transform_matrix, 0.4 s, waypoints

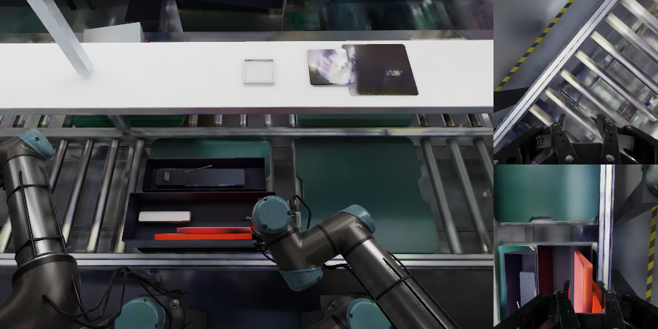R 250 -20 236, 19 6 -98, -98 -1 -19, 44. L 350 680 266, 0 0 -100, 77 64 0, 54. Camera -6 0 1153, 45 2 -89, 1 -100 -2
right matrix: 0.018 -0.982 0.186 0.250 -0.998 -0.006 0.062 -0.020 -0.060 -0.187 -0.981 0.236; gripper: 0.044
left matrix: -0.641 0.767 0.001 0.350 0.767 0.641 0.000 0.680 0.000 0.000 -1.000 0.266; gripper: 0.054

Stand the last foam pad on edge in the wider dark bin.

right matrix: 0.016 -0.982 0.189 0.247 -0.998 -0.004 0.066 -0.022 -0.064 -0.190 -0.980 0.270; gripper: 0.084
left matrix: -0.643 0.766 0.002 0.349 0.766 0.643 -0.003 0.681 -0.004 0.000 -1.000 0.266
